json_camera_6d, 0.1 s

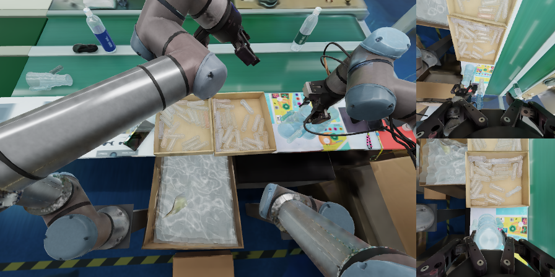R 375 -96 640, -2 35 94, -4 -94 35, 63. L 131 -262 493, 68 12 73, -21 -92 34, 87. Camera 755, 2 -36 -93
{"right": {"position": [0.375, -0.096, 0.640], "rotation": [-0.999, 0.031, -0.031, -0.040, -0.936, 0.350], "gripper": 0.063}, "left": {"position": [0.131, -0.262, 0.493], "rotation": [-0.704, 0.385, 0.597, -0.210, -0.916, 0.343], "gripper": 0.087}}

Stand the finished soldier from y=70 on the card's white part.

{"right": {"position": [0.372, -0.088, 0.662], "rotation": [-0.999, 0.030, -0.033, -0.040, -0.935, 0.353], "gripper": 0.029}, "left": {"position": [0.131, -0.261, 0.494], "rotation": [-0.705, 0.385, 0.596, -0.210, -0.915, 0.343], "gripper": 0.088}}
